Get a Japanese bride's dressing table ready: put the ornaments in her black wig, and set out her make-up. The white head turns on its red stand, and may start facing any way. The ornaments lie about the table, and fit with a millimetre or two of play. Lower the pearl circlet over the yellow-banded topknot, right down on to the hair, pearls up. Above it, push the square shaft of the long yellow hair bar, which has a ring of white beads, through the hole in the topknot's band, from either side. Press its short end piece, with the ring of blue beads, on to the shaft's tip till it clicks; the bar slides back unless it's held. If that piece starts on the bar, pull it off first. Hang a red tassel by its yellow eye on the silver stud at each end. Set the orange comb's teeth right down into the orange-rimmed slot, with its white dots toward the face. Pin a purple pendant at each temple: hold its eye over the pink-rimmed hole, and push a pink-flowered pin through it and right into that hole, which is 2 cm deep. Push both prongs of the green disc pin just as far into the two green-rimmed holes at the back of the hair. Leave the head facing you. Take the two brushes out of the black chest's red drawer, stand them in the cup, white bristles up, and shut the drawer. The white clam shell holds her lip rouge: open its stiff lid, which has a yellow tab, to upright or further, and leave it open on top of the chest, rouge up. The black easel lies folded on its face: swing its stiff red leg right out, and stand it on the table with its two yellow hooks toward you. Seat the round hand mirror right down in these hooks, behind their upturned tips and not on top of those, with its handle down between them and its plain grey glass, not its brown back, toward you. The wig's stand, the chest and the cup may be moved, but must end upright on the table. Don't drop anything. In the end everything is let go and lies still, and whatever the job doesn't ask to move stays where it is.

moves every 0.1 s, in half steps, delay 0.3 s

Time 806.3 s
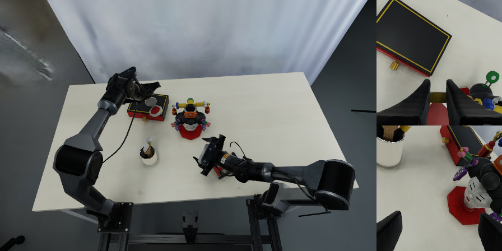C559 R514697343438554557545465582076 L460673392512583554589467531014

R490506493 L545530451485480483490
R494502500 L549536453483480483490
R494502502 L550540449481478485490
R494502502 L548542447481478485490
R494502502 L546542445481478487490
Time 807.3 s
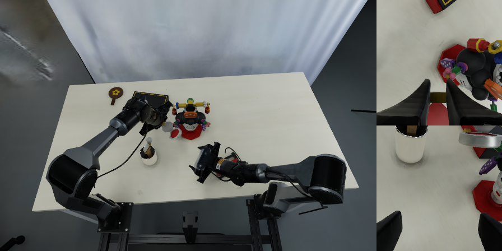C559 R510702337437560549544475586076 L477687368515592537566463565014

L524532447486478495490
L519524455488482495490
L512514471492488497490
L510510475494492498490
L510510477494492500490
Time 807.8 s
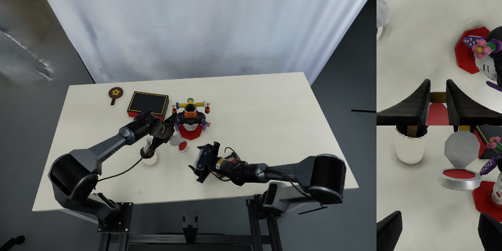C559 R510702337437560549543475587076 L484697356513595527552470580014

L508512474494492500490
L507510478496494500490
L505510480496494500490
L505508480496494500490
L505508480496494500490
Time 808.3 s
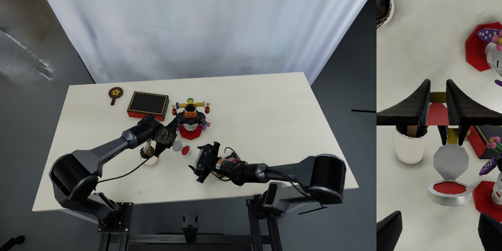C559 R510702337437560549544475586076 L485699352512596524547473584014

L503508482496496500490
L503504488
L501500492
L502498494
L502498494
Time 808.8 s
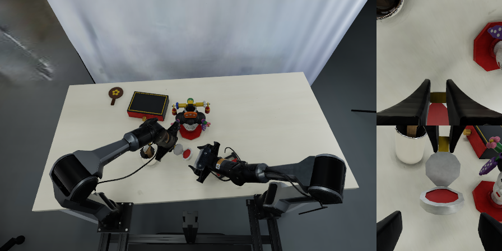C559 R510702337437560549544475586076 L486701349512597523544475586014

L502498494
L500498494
L500498496
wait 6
R487510509500502498500
R479518517500504498500
R475520520
R481508517502504502500
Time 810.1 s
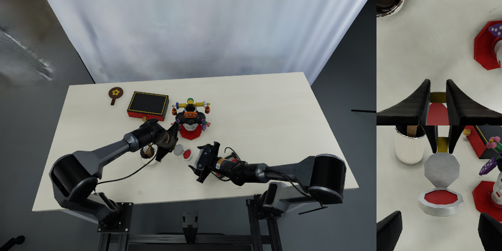C559 R509703337437560549544475587076 L486701349512597523544474586014

R481504515
R483502513
R483504513
R487500509
R487500511
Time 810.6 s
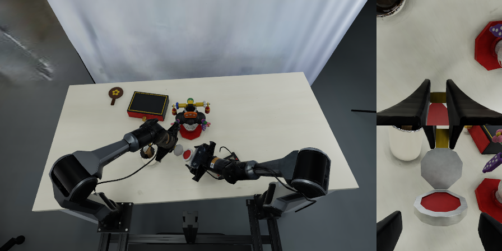C559 R506707340440563550545475586076 L486701349512597522544475586014

R487500513
R487502515
R489500515
R493496512
R495494510
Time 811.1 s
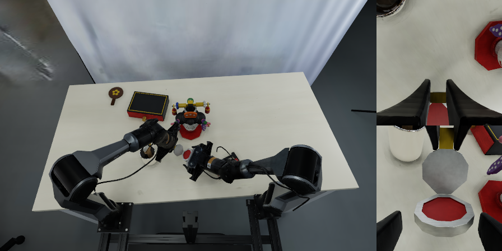C559 R504709341440563549544475586076 L486701349512597522544475586014

R497492508
R497492508
R497492508504502502490
R498492506504502502490
R500494506504502502495
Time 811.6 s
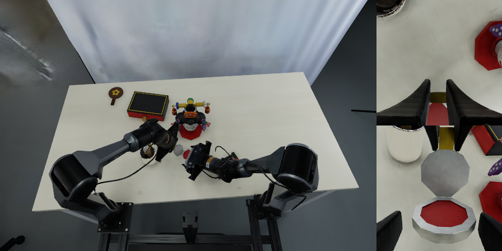C559 R503710342440563549544475586076 L486701349512597522544475586014

R500496504
hold
hold
R500502498500500500476
R500502498500500500476
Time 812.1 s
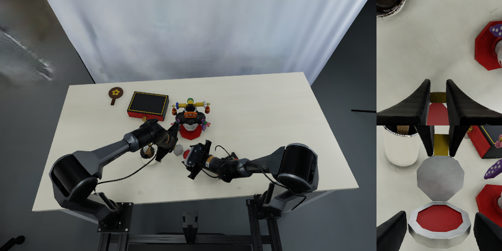C559 R502709343439561551545474585067 L486701349512597522544475586014

R500502498500500500488
R500500498500500500488
R500500498500500500488
R500500498
R500500500
R502500500
